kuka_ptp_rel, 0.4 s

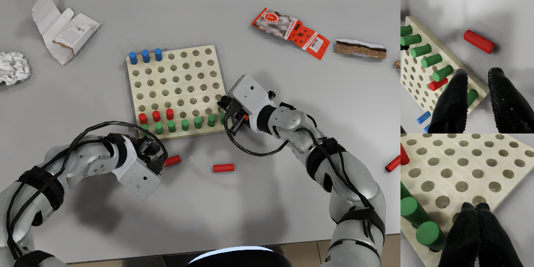R joints -44 -33 73 47 62 -4 22, 401 -61 23, 59 64 -50, 74 -67 1, 0. L joints -59 57 -85 10 15 -23 -26, 302 87 53, 20 -52 -83, -49 68 -55, 18. Camera 7 31 963, 34 -4 -94, -11 -99 0

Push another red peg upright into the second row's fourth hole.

R: PTP_REL {A1 -0.04, A2 0.12, A3 0.02, A4 -0.13, A5 0.00, A6 0.12, A7 -0.23}
L: PTP_REL {A1 4.36, A2 -0.65, A3 0.62, A4 8.27, A5 -6.59, A6 -8.54, A7 4.25}
L: GRIP(16.7)
